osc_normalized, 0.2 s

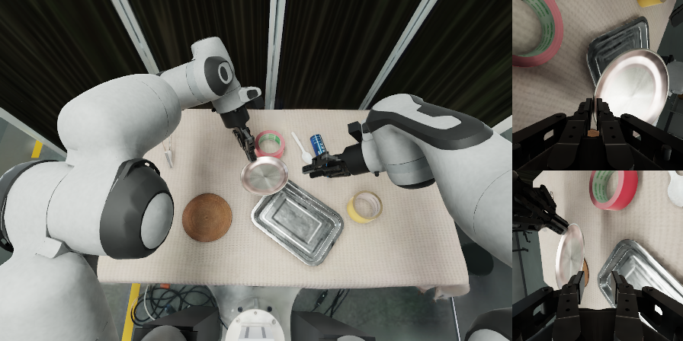R 482 -127 166, -1 74 -67, 1 -67 -74, 32. L 542 46 124, -57 -37 -73, -61 -41 68, 6. Camera 187 15 865, 38 2 -92, 5 -100 0

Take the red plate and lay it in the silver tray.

[0.000, 0.000, 0.000, 0.000, 0.000, 0.000, 0.25, 0.001, -0.003, 0.001, 0.000, 0.000, 0.000, 1.00]
